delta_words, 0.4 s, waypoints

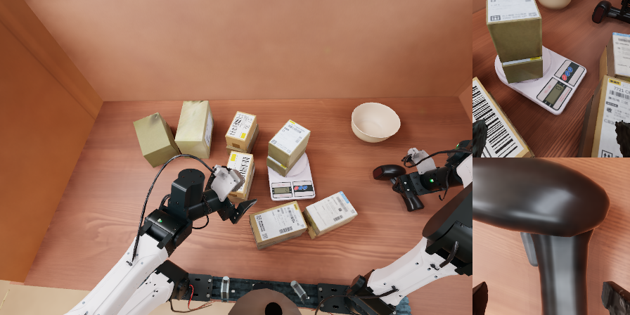R 480 762 302, -13 96 23, 97 8 23, 80. L -40 615 252, 73 49 48, 55 -2 -83, 91. Camera 822, -8 86 50, 100 9 0

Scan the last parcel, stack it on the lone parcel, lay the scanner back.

R right 9 up 57 away 9 tipaway 4 tipright 3 close 1 L right 0 tipaway 0 open 1
